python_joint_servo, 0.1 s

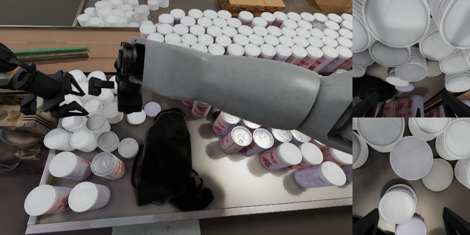R joints -55 -28 82 88 -5 -43 48, 556 58 100, 10 33 -94, 99 9 14, 74. L joints 70 58 -100 -99 -136 -34 -31, 540 185 124, 11 -39 -91, 96 28 0, 75. Camera 259 -60 550, 45 -9 -89, -8 -100 6
right.servo_j([-0.962, -0.489, 1.437, 1.541, -0.095, -0.759, 0.834])
right.gripper.move(0.074)
left.servo_j([1.219, 1.015, -1.744, -1.726, -2.382, -0.589, -0.534])
left.gripper.move(0.075)

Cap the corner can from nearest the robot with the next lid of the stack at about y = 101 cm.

right.servo_j([-0.919, -0.485, 1.390, 1.486, -0.167, -0.614, 0.849])
right.gripper.move(0.073)
left.gripper.move(0.074)
